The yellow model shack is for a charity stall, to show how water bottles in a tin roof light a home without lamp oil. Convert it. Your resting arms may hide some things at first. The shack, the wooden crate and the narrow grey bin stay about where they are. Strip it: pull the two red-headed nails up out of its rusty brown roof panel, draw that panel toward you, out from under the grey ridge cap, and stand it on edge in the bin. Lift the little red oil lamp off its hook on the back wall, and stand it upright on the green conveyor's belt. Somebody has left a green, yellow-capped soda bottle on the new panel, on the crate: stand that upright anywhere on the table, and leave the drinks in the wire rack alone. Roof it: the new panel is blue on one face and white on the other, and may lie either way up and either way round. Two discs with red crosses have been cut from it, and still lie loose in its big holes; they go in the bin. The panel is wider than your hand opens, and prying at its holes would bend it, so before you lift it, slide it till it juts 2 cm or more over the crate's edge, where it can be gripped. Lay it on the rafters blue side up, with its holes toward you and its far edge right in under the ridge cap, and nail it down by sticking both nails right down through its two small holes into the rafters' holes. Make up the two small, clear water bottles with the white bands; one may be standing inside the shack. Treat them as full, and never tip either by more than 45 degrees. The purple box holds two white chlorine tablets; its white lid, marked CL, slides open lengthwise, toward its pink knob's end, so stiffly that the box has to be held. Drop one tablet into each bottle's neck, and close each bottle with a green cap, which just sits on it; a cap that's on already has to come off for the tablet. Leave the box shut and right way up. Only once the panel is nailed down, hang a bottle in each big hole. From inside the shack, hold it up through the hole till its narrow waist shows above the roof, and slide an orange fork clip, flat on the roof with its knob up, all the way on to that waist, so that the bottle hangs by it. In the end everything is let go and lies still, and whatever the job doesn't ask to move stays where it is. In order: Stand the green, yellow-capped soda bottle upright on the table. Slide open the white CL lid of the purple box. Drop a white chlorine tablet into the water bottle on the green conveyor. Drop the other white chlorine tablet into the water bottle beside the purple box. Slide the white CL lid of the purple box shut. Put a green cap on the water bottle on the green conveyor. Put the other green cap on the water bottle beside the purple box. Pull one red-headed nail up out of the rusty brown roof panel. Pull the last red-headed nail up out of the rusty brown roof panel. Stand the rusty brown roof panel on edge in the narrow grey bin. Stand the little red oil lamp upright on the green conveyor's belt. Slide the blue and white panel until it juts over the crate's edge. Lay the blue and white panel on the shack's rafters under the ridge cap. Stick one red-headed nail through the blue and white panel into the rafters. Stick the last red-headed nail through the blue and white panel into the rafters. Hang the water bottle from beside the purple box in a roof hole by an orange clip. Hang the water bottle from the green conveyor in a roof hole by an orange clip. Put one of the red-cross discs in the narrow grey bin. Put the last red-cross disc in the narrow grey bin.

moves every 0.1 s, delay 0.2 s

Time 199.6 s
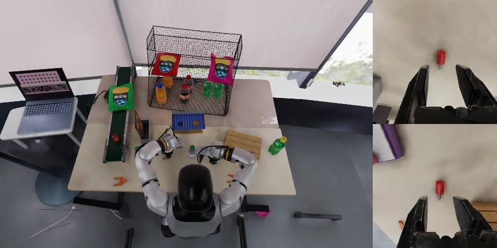C559 R540772351509600498523500597033e566711329 L475773359492600497543501410035e458706332

R500497507503501501500
R500497508503502501500
R500497508503502501500
R500496508503502501500
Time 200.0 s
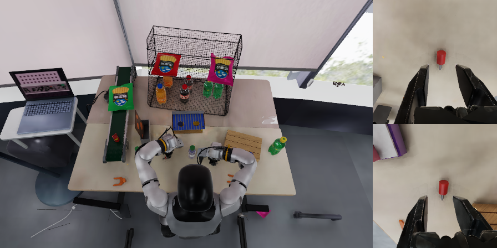C559 R540773350511599497520501598033e566711329 L475773359492600497543501410035e458706332

R499496507503502501500
R499497505
R500498503
R500500501
